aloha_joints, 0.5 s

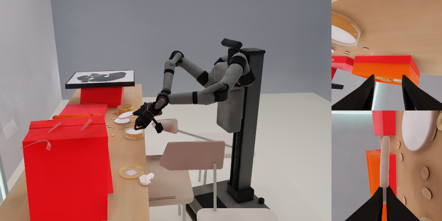R joints 51 165 65 -122 -70 -46 -71, 542 -214 90, 87 -42 -25, -23 10 -97, 4. L joints -58 30 -48 -72 -121 -44 19, 599 94 132, 44 -51 -74, 62 77 -16, 35. Camera 992 1643 804, -32 -88 -34, -94 34 0
[-1.005, 0.519, -0.845, -1.253, -2.114, -0.770, 0.334, 0.39, 0.883, 2.883, 1.138, -2.137, -1.229, -0.801, -1.247, 0.05]

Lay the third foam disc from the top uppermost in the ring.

[-1.005, 0.519, -0.845, -1.253, -2.114, -0.770, 0.334, 0.40, 0.868, 2.898, 1.176, -2.242, -1.417, -0.769, -1.146, 0.04]
